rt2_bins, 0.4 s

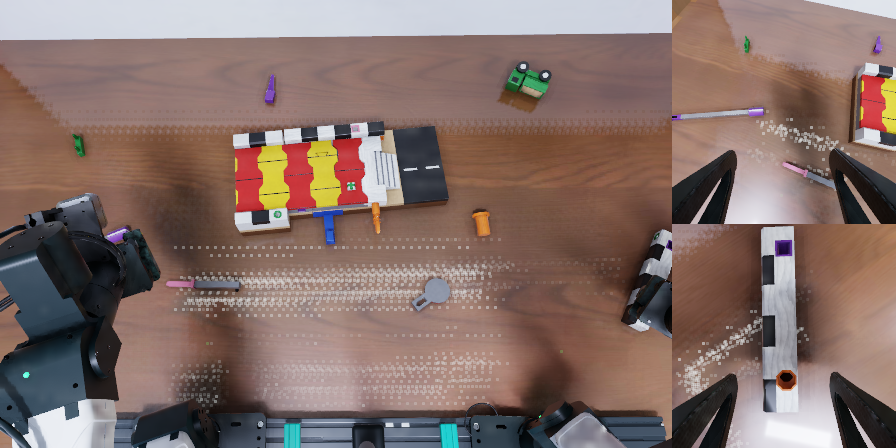R 198 -454 64, 43 -26 -87, -52 -85 0, 65. L 245 337 213, 69 25 -68, 33 -94 -1, 68. Camera 54 30 794, 35 2 -93, 0 -100 -2

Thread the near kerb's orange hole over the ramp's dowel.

0 139 123 113 128 126 130 73 128 128 128 128 128 128 66
